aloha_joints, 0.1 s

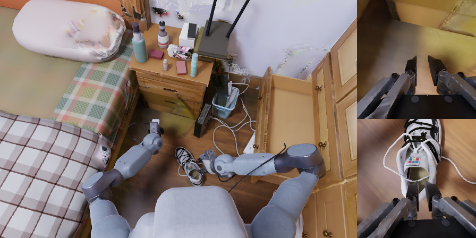R joints 10 46 -96 101 108 -16 21, 363 -113 143, 16 30 -94, 48 -86 -20, 12. L joints 23 -65 37 -65 -76 19 -36, 659 133 150, 67 -3 -74, -4 -100 0, 19. Camera 27 38 1448, 47 -3 -88, -5 -100 1
[0.406, -1.136, 0.638, -1.143, -1.327, 0.338, -0.630, 0.19, 0.175, 0.797, -1.676, 1.760, 1.881, -0.285, 0.371, 0.12]

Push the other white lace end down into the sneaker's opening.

[0.406, -1.136, 0.638, -1.143, -1.327, 0.338, -0.630, 0.20, 0.136, 0.760, -1.662, 1.799, 1.904, -0.172, 0.471, 0.13]
